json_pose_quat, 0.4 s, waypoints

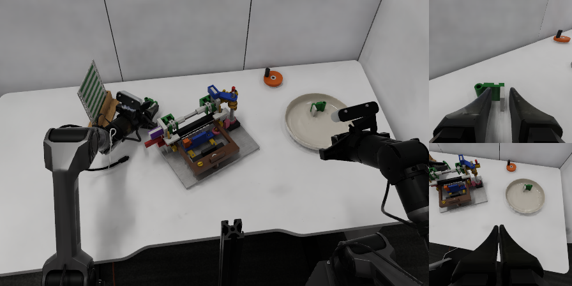R 199 -271 300, 68 16 -71, 21 -98 -2, 0. L 554 146 33, 76 -56 -33, -60 -80 -1, 23. Camera -291 43 1039, 57 -6 -82, -10 -99 0
{"right": {"position": [0.199, -0.271, 0.300], "rotation": [0.048, -0.920, -0.092, -0.377], "gripper": 0.000}, "left": {"position": [0.554, 0.146, 0.033], "rotation": [0.180, 0.773, -0.260, 0.551], "gripper": 0.023}}

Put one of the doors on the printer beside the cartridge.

{"right": {"position": [0.198, -0.271, 0.300], "rotation": [0.047, -0.921, -0.092, -0.377]}, "left": {"position": [0.553, 0.144, 0.031], "rotation": [0.183, 0.775, -0.259, 0.547]}}
